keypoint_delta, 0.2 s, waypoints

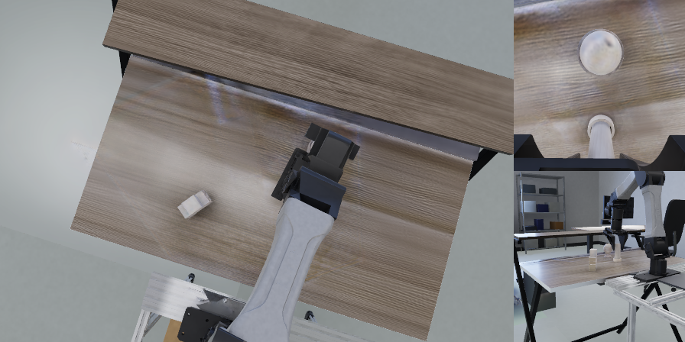R 76 778 13, 7 99 15, 89 0 -46, 46. Camera 848, 0 100 9, 100 0 0

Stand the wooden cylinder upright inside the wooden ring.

R494466488510494529518493524
